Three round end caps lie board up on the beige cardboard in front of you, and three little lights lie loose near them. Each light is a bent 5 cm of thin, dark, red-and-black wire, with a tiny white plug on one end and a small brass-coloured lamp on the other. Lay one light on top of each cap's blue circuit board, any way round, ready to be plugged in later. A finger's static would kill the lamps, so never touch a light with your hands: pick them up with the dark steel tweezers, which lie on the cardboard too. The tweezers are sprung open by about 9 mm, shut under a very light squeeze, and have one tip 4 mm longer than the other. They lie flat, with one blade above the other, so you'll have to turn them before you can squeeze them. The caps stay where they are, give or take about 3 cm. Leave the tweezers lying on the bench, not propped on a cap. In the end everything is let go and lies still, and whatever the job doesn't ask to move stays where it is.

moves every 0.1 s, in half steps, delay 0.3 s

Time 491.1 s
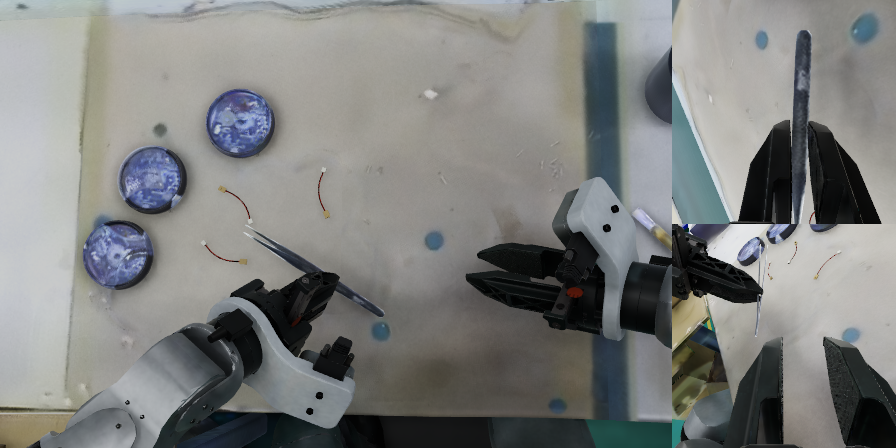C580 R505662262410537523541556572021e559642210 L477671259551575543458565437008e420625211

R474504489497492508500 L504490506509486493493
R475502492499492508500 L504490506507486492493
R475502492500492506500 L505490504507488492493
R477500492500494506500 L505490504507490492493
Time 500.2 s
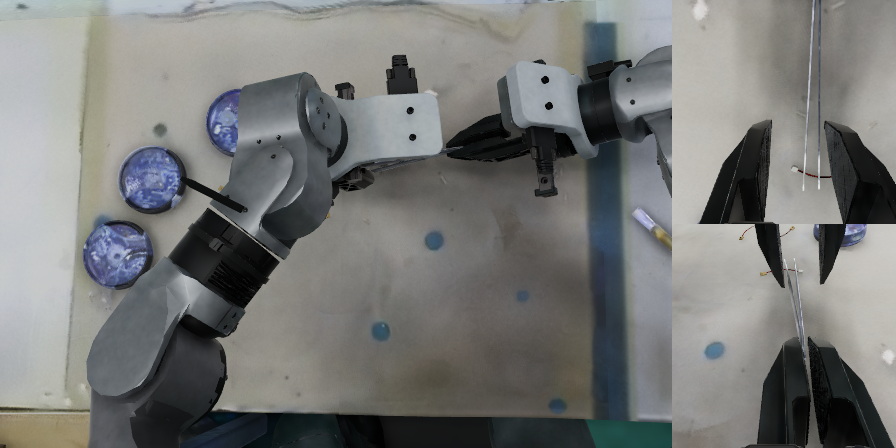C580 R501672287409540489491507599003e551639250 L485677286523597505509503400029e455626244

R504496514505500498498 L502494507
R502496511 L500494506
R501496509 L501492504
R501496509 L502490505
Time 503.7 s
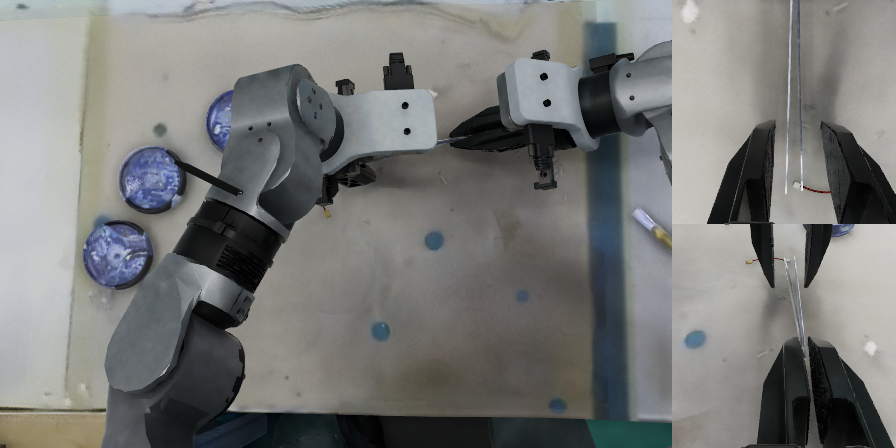C580 R502673289411544492493502600003e551637251 L485680287528596500507498400025e458626245

R499490496 L501492498
R498494499 L502500501
R497500503 L502506501
R499502504 L501506503
R499502504 L499506502
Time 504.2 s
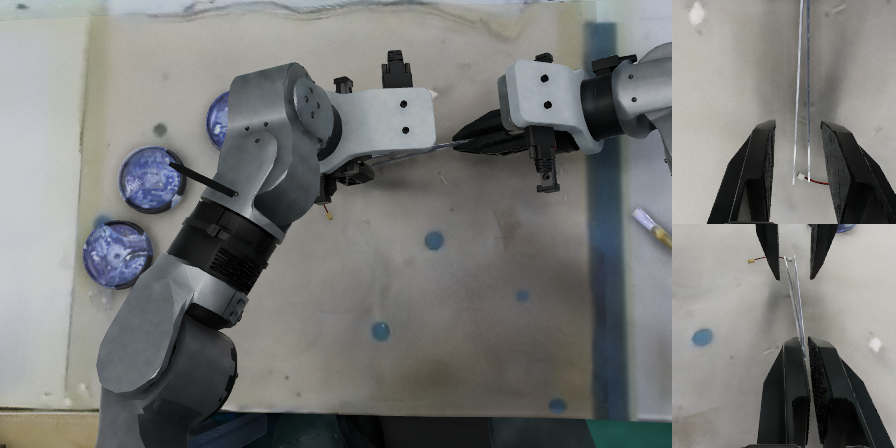C580 R503673288412546492493504600003e552637250 L485678287528596501507499400025e457626245

hold
hold
hold
hold
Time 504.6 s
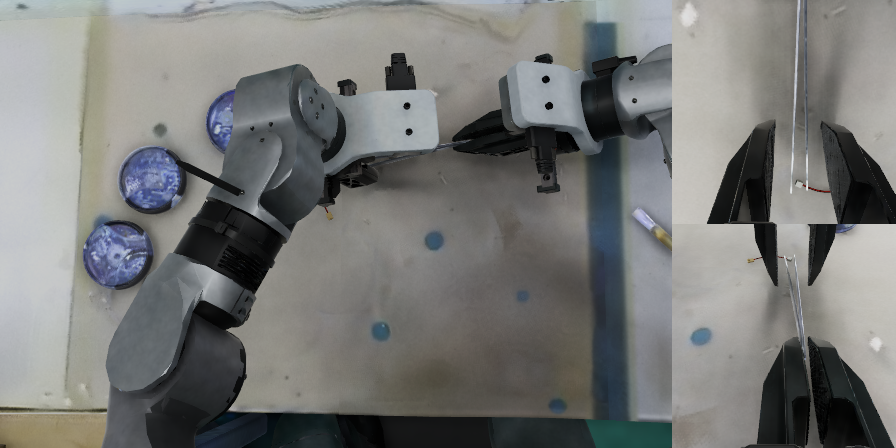C580 R503673288411545492493504600003e552637251 L486680287529596500507498400025e458626245

hold
R497492501501500496498 L500494500
R500486500 L501488498
R501490498 L503490499
R501498498 L503498499
R500504500 L503504499
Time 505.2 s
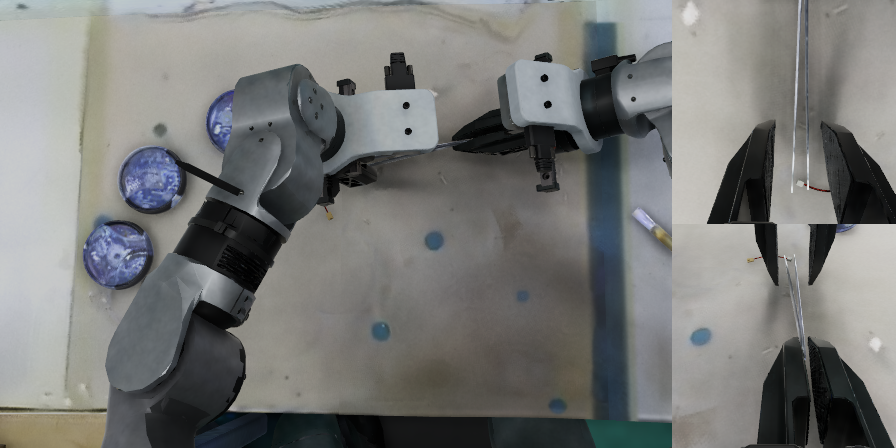C580 R503673289412546492493504600003e552637251 L485679287529596500507498400025e458626245

R502506501 L503506499
R502506501 L503506499
L501504498
hold
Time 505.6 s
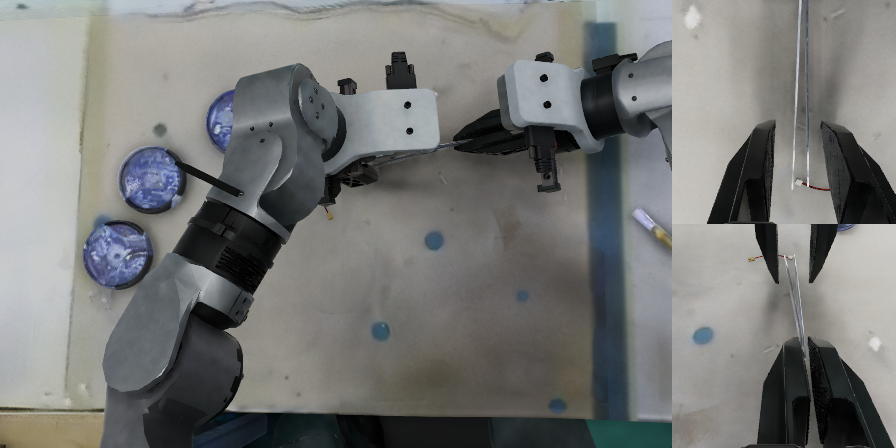C580 R503673288412547492492504600003e553637250 L486679287529596500507498400025e458626245

hold
hold
hold
L498502499499500502482
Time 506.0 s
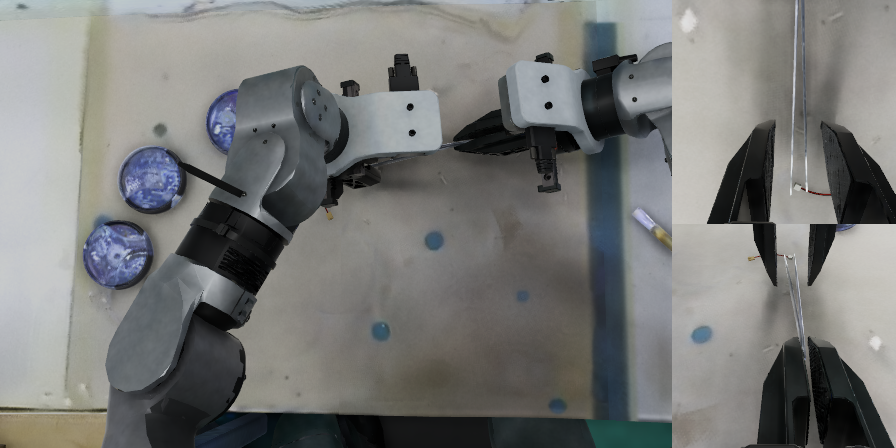C580 R503673288412546492492503600003e552637251 L486680286529596500507498400025e458626245

L500500500499500502482
L500500500499500502492
hold
hold
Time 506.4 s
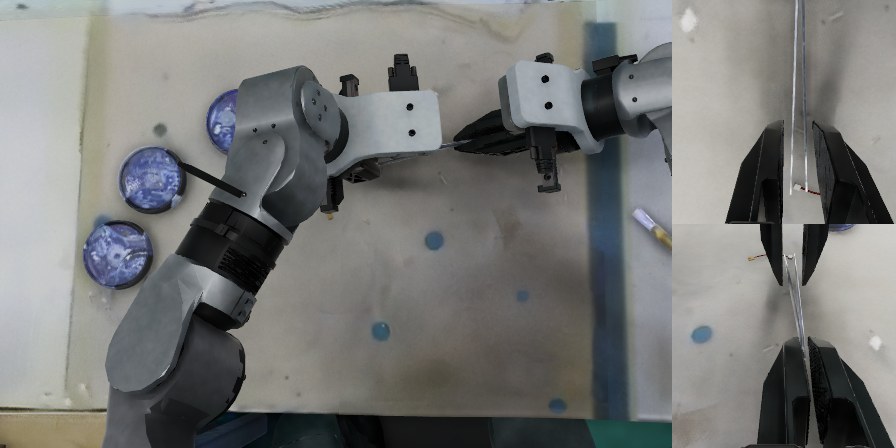C580 R503673288412546492492503600003e552637251 L486680286529596500507498400011e458626245

hold
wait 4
R500476500 L500478500
R500454500 L500454500
R498458499 L502460501
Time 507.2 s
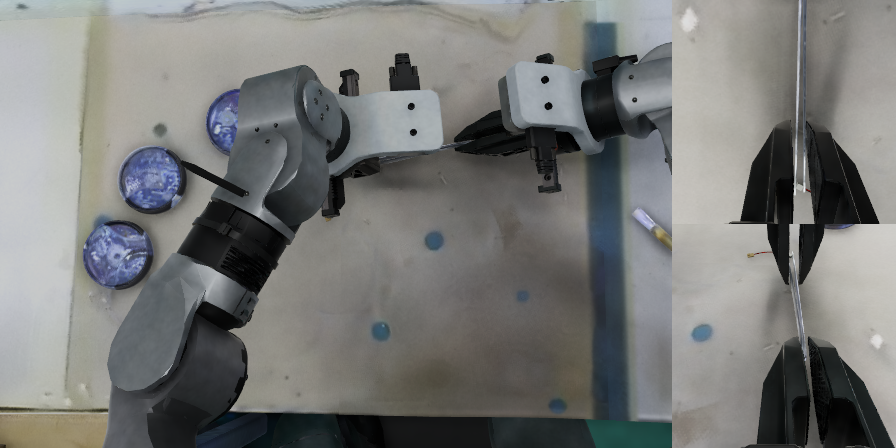C580 R503674288412547491492503600004e553637250 L486680286528596500508498400007e458626245

R497478501 L499480502
R499492502 L499494502
R501494503 L501494503
R501494503 L501494503
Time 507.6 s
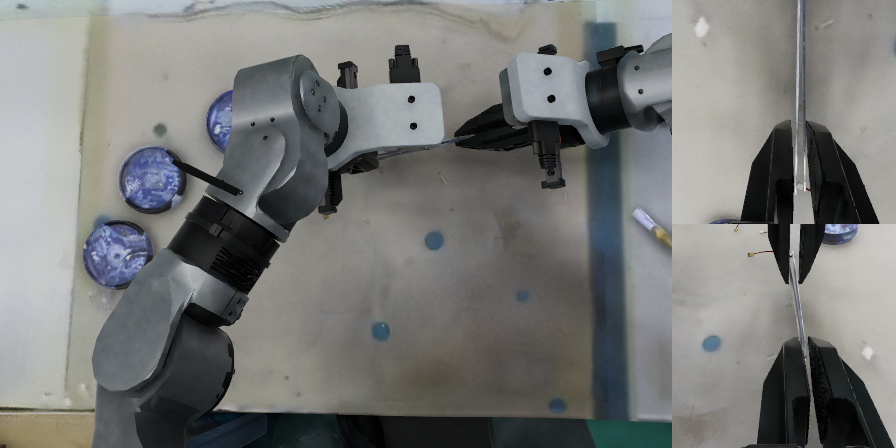C580 R503669288412547491492503600003e555635250 L486675286528596500507498400007e456624245

R501494503 L501496503
R501496503 L501496503
R501496503
hold
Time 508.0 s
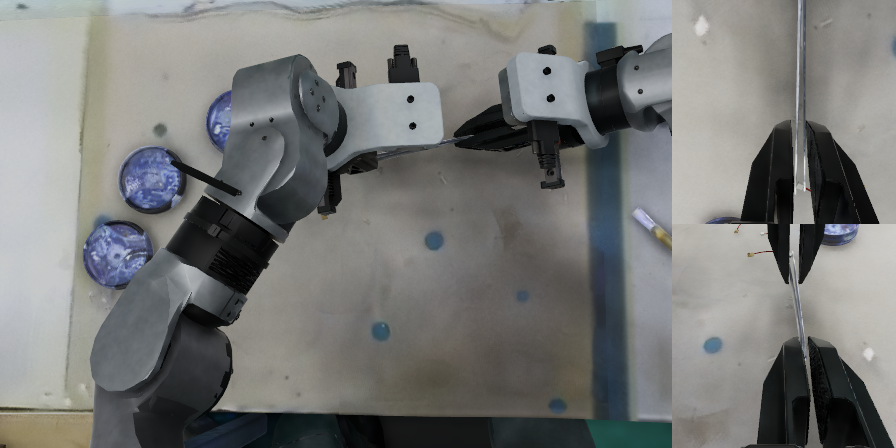C580 R503668288412547491492504600003e555635250 L486674286528596500507498400007e456624245

hold
hold
hold
R487500502 L487502500
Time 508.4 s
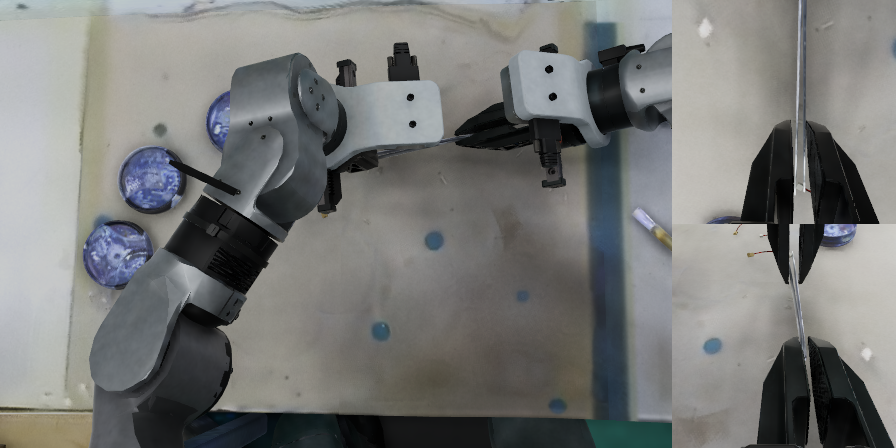C580 R503668288412547491492504600003e555635250 L486674286528596500507498400007e456624245

R476500502503500499498 L476500502
R466500501503502499498 L468502502502500501500
R466502499 L466504499
R466502499504500499498 L466504499502500501500
R466502501 L468504500
R463502502 L466504499502500501500
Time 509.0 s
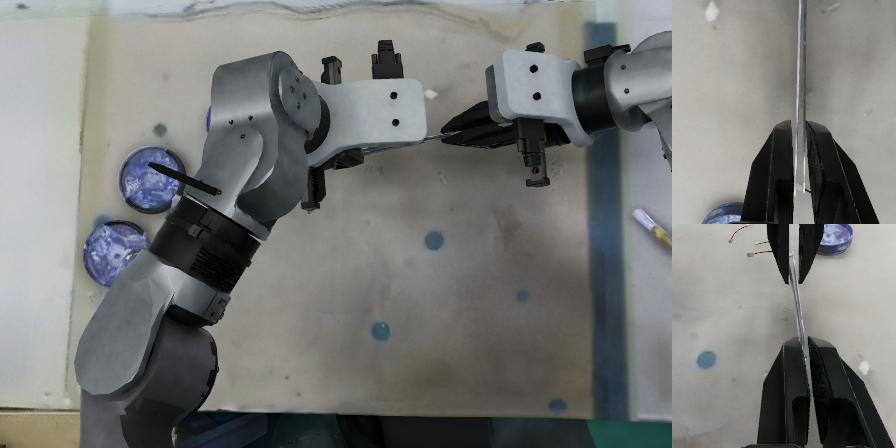C580 R500667289412546493494503600004e555636250 L483673287528596501507500400007e453624245

R466502501504498499498 L468504500
R466502501 L468504500501500503500e476490496
R466502501 L466504499e478490497
R464502500504500499498 L465506498501500503500
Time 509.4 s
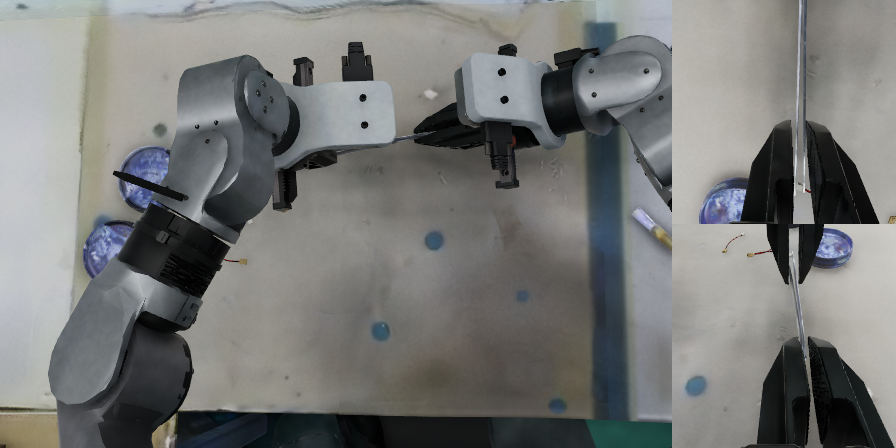C580 R494667289411546494494501600004e553637251 L477673288528596503506501400007e449624244

R466502499 L469506498
R466502501 L466506499
R464502500504500499498 L464506500501500503500
R464502500 L464506500
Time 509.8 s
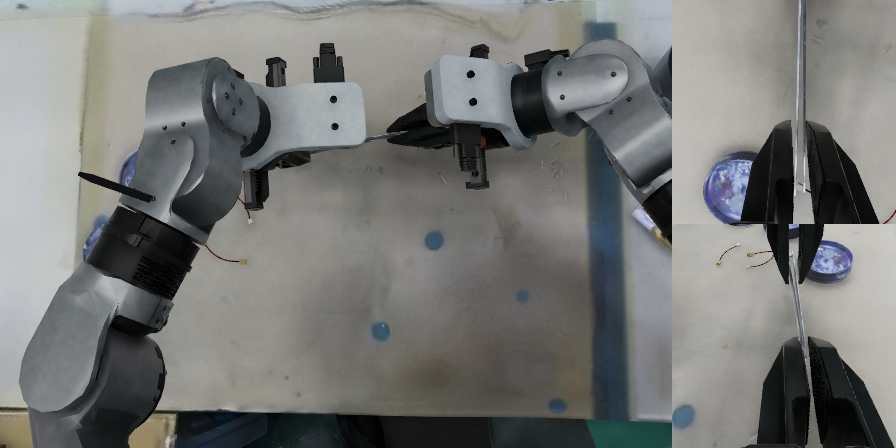C580 R489667289411545495494500600004e550637251 L472673288527596504506503400007e446623243

R466502501 L466506499502500501500
R464502500504498499498 L465506498
R464502500 L464506500502500501500
R463500502506500500498 L464506500
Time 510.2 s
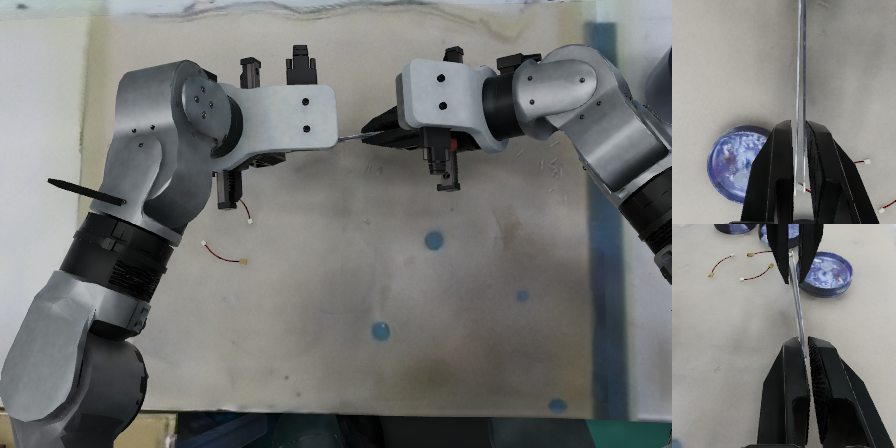C580 R483667289410544497495498600004e547639252 L466673288526597506504505400007e443622242

R465500503506500500498 L466506501
R477500500 L477506498
R477500500 L477506498500496500500e491492497
R474500502 L475506500502498501500e489490496
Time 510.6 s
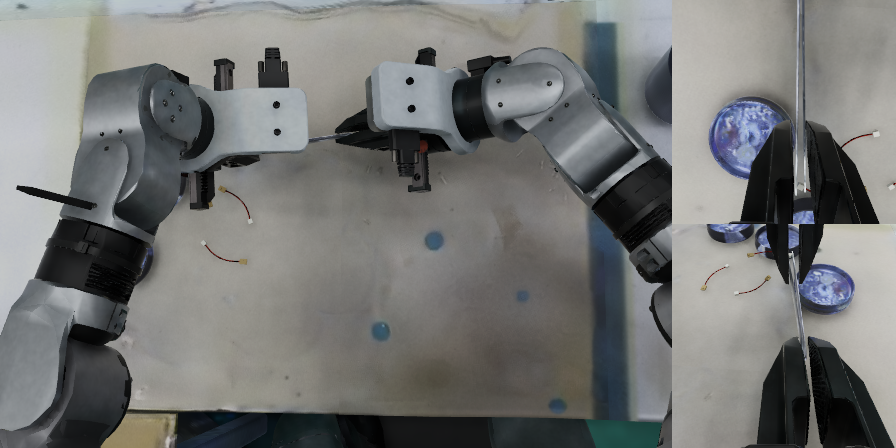C580 R477668290410544498496497600004e544639253 L460673289525597507503507400007e441622241

R472500501 L473506499
R474502502504498499498 L475508498
R475500500 L475506498
R477500500506498500498 L477504500501498503500
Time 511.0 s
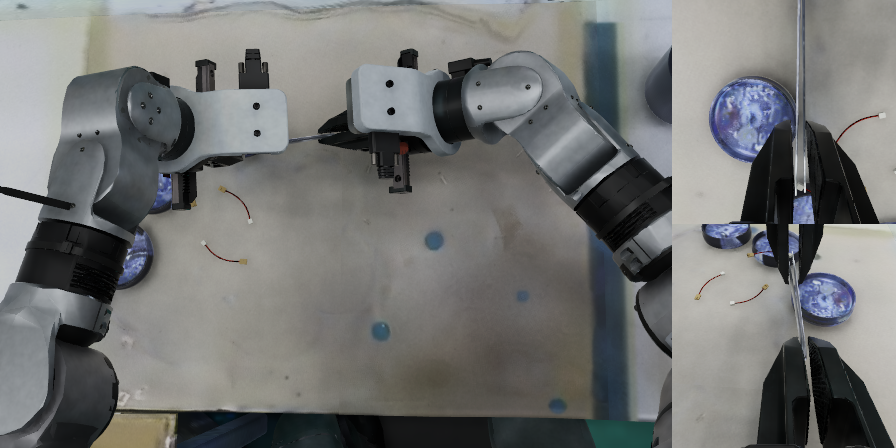C580 R474668290410544498496496600004e542640254 L457673289525596508503508400007e439621241

R480500502 L481504500
R480500502 L481506500
R481500500 L482506498
R481500500 L482506498
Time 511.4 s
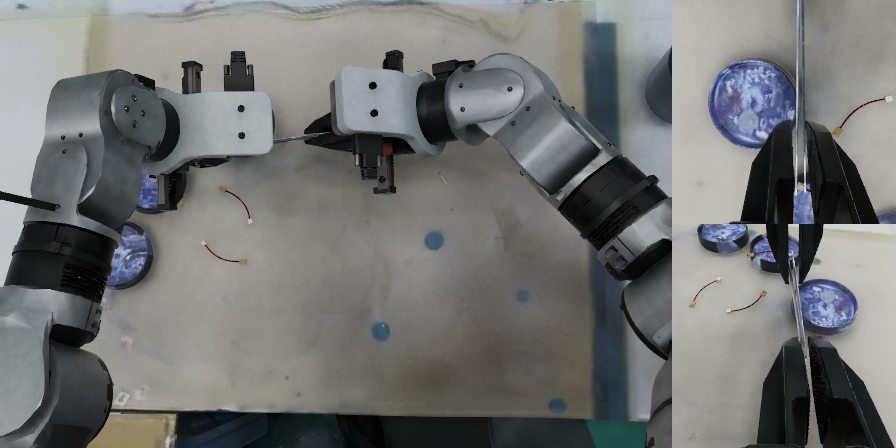C580 R471668290410543499496495600004e540640254 L454674289525596509503509400007e439620240

R483500500 L484506499
R483500500504500499498 L482506498
R483498500 L484504499
R483498500 L484504499
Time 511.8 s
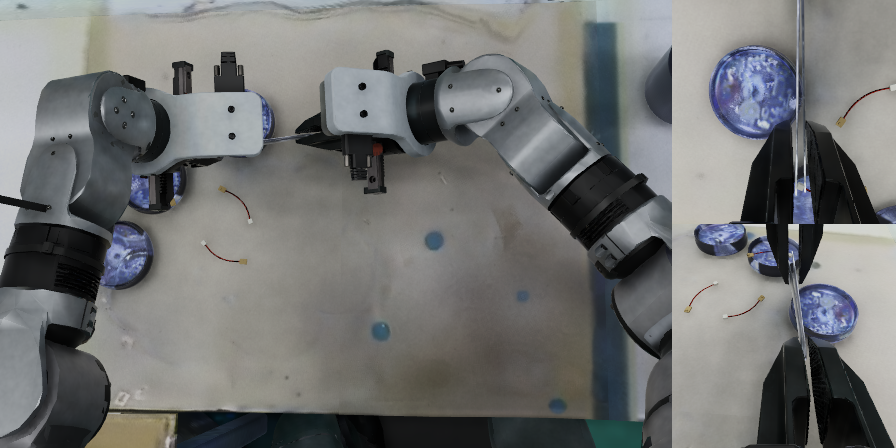C580 R469669290410543499496494600004e538640255 L452674289525596509503509400007e438620240

R483498500 L484504499499498502500
R483498500 L484504499
R483498500 L484504499
R483498500506498500498 L484504499
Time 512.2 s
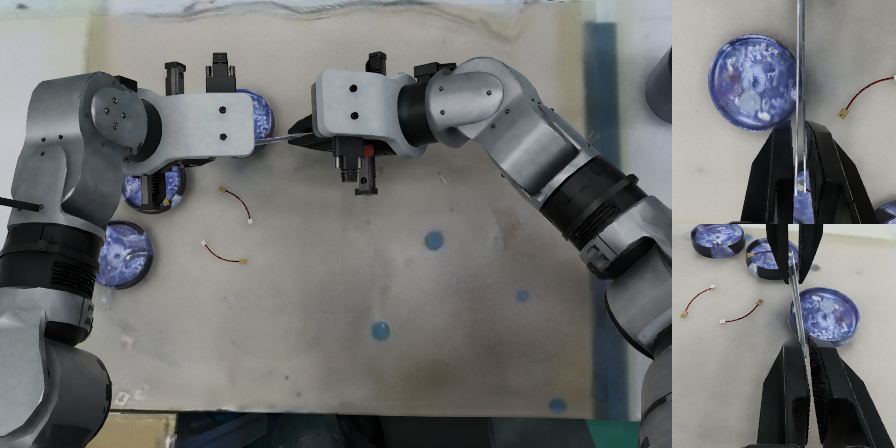C580 R467669290410543500497494600004e537640255 L450674289525596510502509400007e439620240

R483498500506498500498 L484504499501498503500
R483498500506498500498 L484504499
R485498501 L485504499
R488500498 L491506497
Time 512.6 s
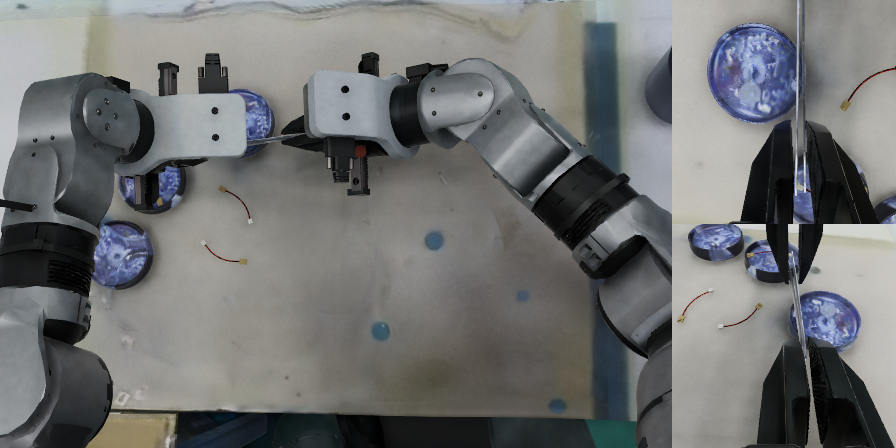C580 R466669290410543500497494600004e536641255 L449675289525596510502510400007e439620241

R490500499 L492506497
R492498499 L492504497
R492498499 L493504495
R492498499 L493504495
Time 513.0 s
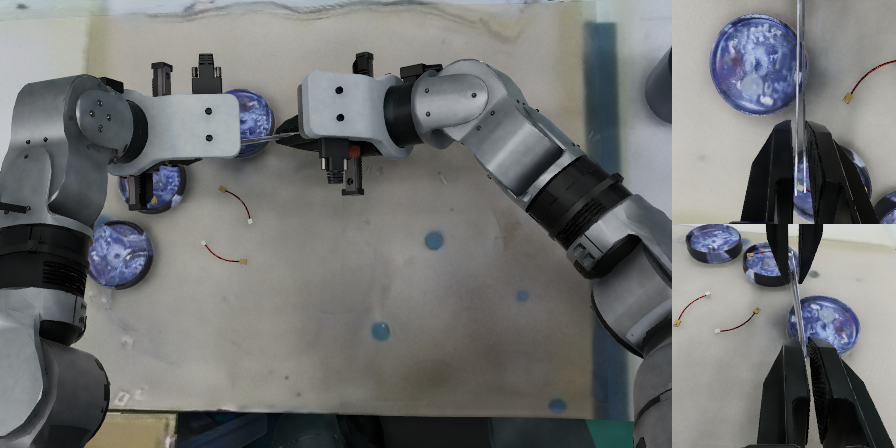C580 R465669290410543500497493600003e535641255 L448674290525596511502511401007e438620240

R494498498 L495504496
R494498498 L497504497
R496498499 L499504497
hold
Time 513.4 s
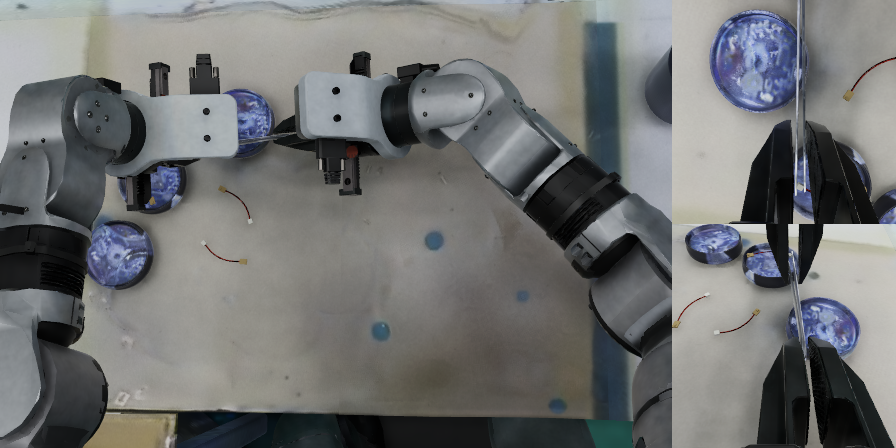C580 R464669290410543500497492600003e535640255 L447674290524596511503511401007e438620240

hold
hold
hold
L500500500500500500524
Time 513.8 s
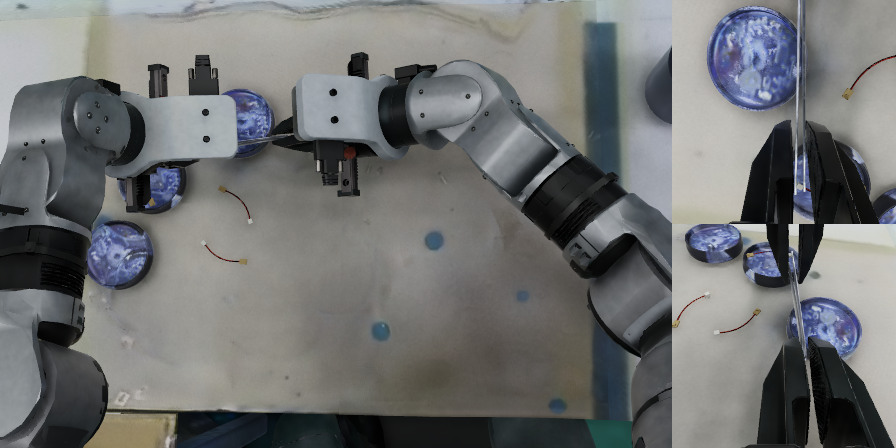C580 R464669290410544500496492600003e535640255 L447675289524596511503510401007e438620240

L500500500500500500523
L499500502500500500513
L501498504
L499496504
L501494504
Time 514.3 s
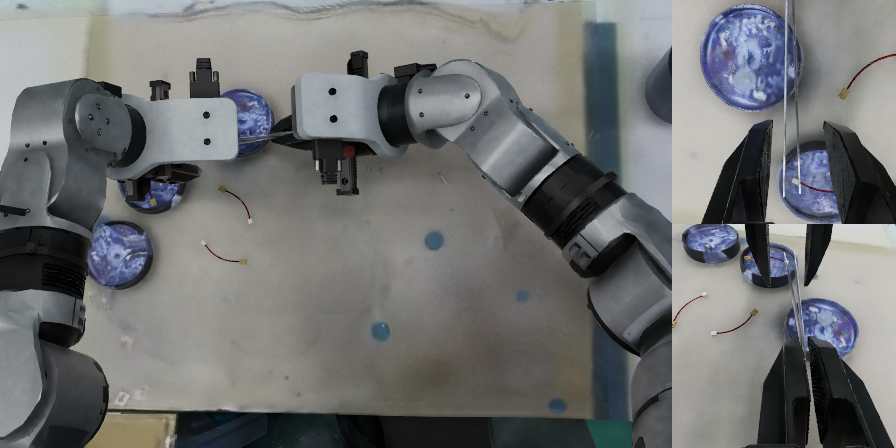C580 R464669291410543501497491600003e534640255 L447675289524597510503509400028e438620240

L501494503
R508498490500502500498 L508494496502502501500
R517496482500506500498 L517492489502506501500
R520494477500508500498 L523492483500508500500
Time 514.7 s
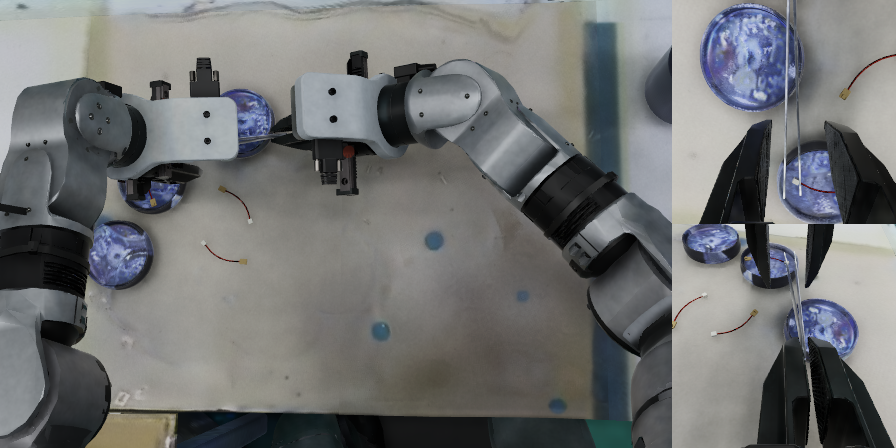C580 R464669291410543501497491600003e534640256 L447675289524597510503509400029e438620240

R518492479499508502498 L526496481500508500500
R516492478499508502498 L524498481500506500500
R519496477499508502498 L524500479500506500500
R521498476499510502498 L526500479501508498500
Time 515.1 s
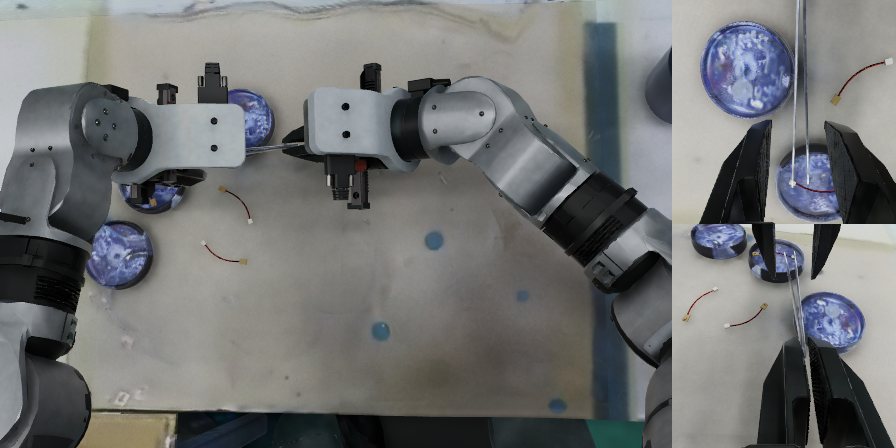C580 R467668288410544504499490599003e539642252 L449673287523597510499511401029e435620238

R521498476499510502498 L526500479501508498500
R517498482499508502498 L520500486
R517500482500508500498 L520502486500506500500
R520504479498508499498 L520502484502506501500
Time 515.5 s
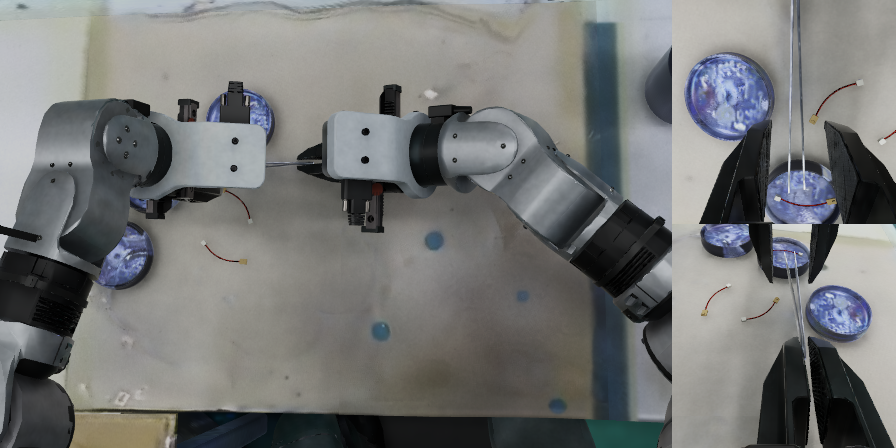C580 R470668284410543508504489599003e544643248 L453673284524597509495510401029e433620236

R524506474498510499498 L521504482502506501500
R522504474499510502498 L522504480503506499500
R520504477499508502498 L521504482503506499500
R520506479500508500498 L520504484503506499500
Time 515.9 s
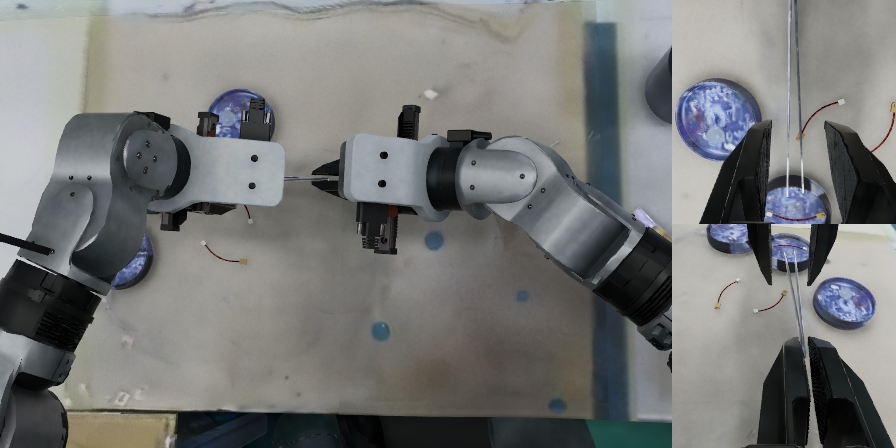C580 R473668280411543513508489599003e548644244 L456673281524597508490510401029e431621235

R520508479500508500498 L520504486503506499500
R518508479500508500498 L518506485500506500500
R517508481501506498498 L517506487500506500500
R517508482501506498498 L517506489
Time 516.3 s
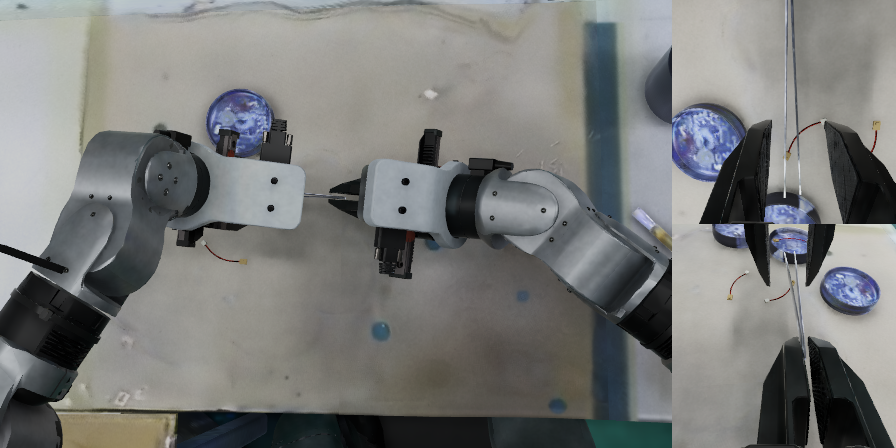C580 R477668276411542517513489598003e552644239 L460674278524597508486511402029e430621233

R516510484501506498498 L517506489501504498500
R513510486 L513504492
R511510487500504500498 L511504493503504499500
R511510487 L511506493
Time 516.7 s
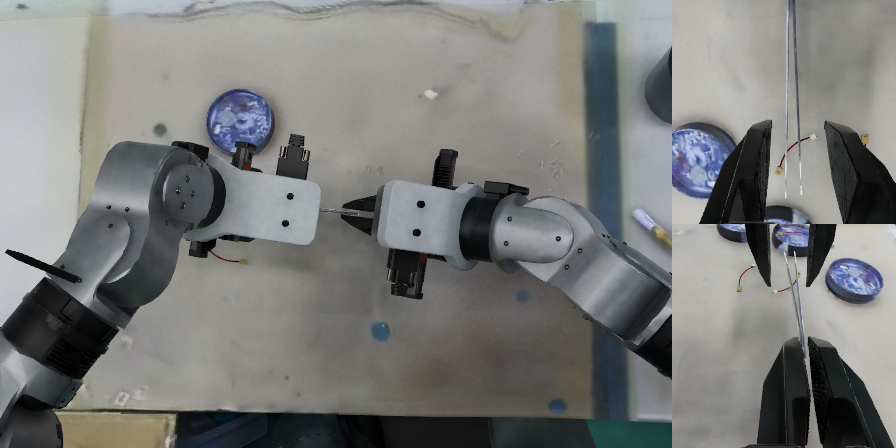C580 R479669273412542520517488598003e555644235 L463674275524597507482511402029e430622233

R511510487498504499498 L511506493
R511510487 L508506494501502498500
R511512487499504497498 L508506494
R510512489 L508506494
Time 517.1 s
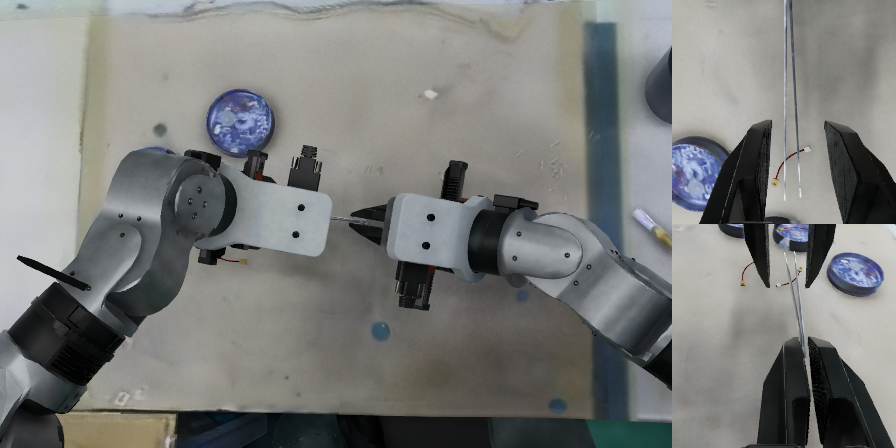C580 R481669272412541522519488597003e556644232 L465675274524597507480512403029e430622233

R508512488499504497498 L510504495503502499500
R509512486 L508504496
R509512486 L508504494
R509510486498502499498 L508504494500502500500
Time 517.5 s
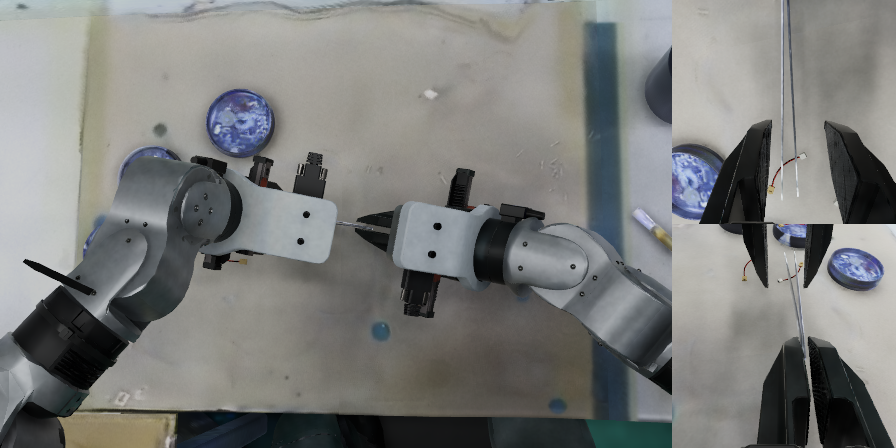C580 R482670271412541524521487597003e557644230 L465676273524597506478512403029e430623232

R509512486 L508504494
R509512486498504499498 L508506496
R509512486 L510504497501502498500
R509512486 L510504495
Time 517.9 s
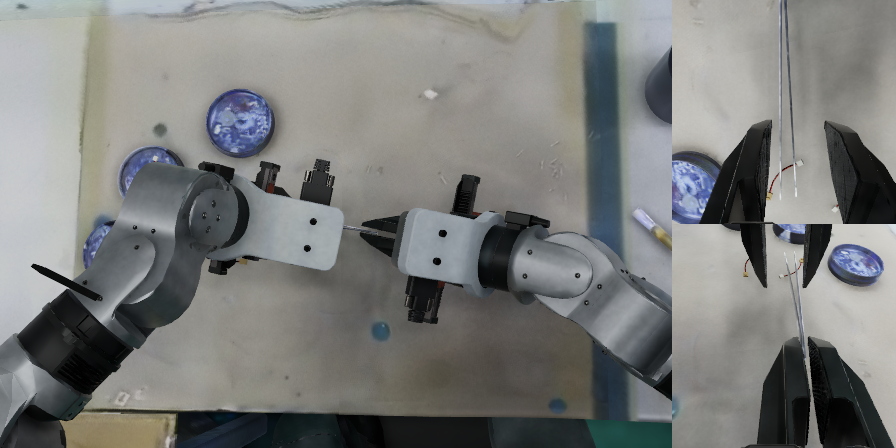C580 R483671270413541525522487597003e558644229 L466676272524597506477512403029e430623232

R507510486 L508504494
R506510487 L508504496
R504510489 L504502499
R503510491 L504502499
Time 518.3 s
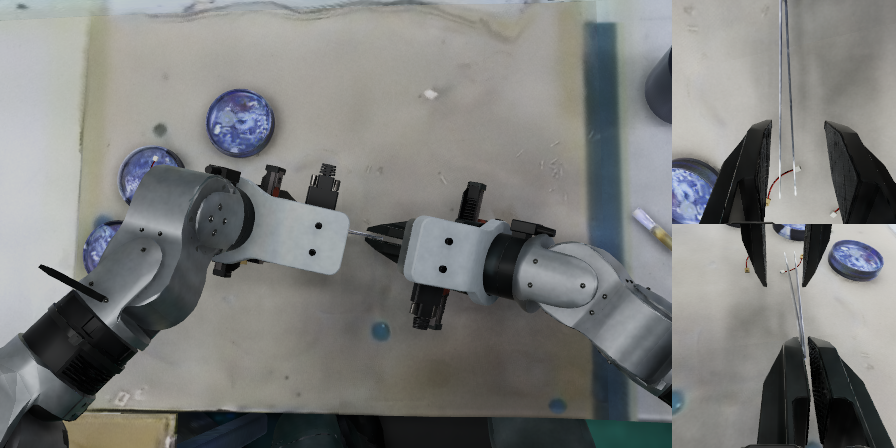C580 R484671269413541527523487596003e558643227 L467677271524597506476512404029e430623232

R504510489
R504510489
R504510489
R503506492
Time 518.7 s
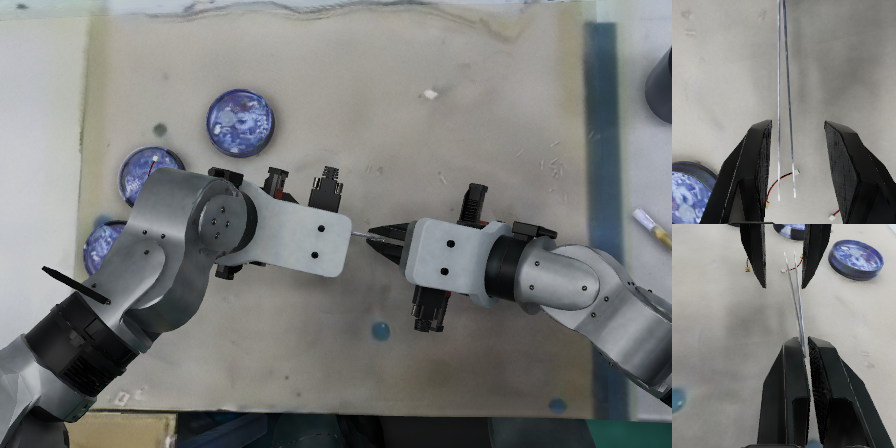C580 R484671269413541527524487596003e559643226 L468677271524597506476512404029e431624232

R501504496
R501502498
hold
hold
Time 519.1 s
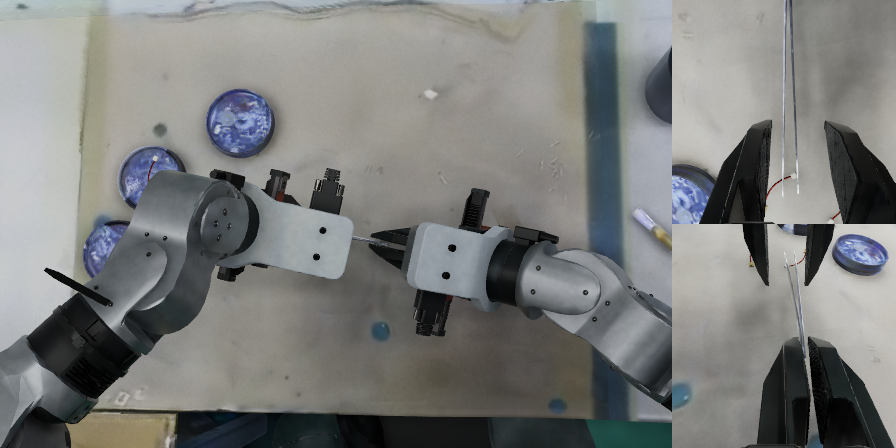C580 R484672268413542527524488596003e559643226 L468677271524597506476512404029e431624232

R501504498 L499504502500502500495
R500508500501502498498 L499506502500502500495
R500510500 L497508501
R500512500 L497510501
R500512500 L497512501
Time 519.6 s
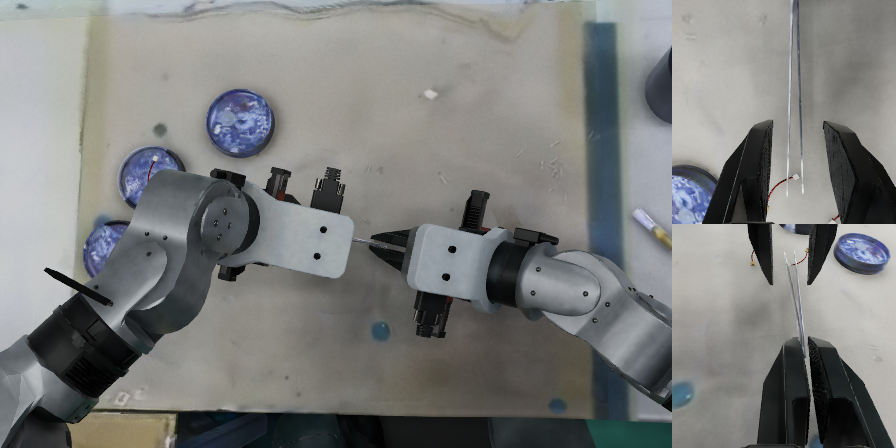C580 R484672267413542527523488596003e559643226 L468677271525597506476513404026e431624232

R499512502 L497512501
R499512502 L496512499
R499512502 L496512499
R499508502499500497498 L496510499
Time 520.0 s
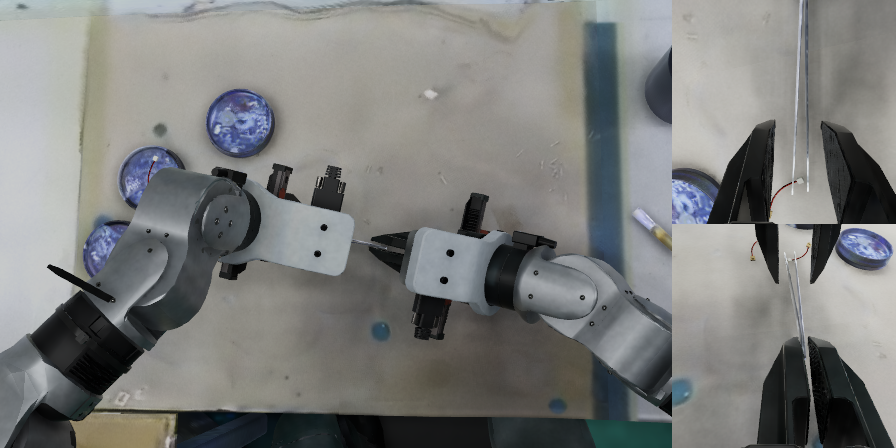C580 R484674267414542527524487596003e558644225 L468678272525597507476513404025e431625232

R499508502 L497508497
R499506502 L497506497
R502506501 L499504497
R502506501 L499504497
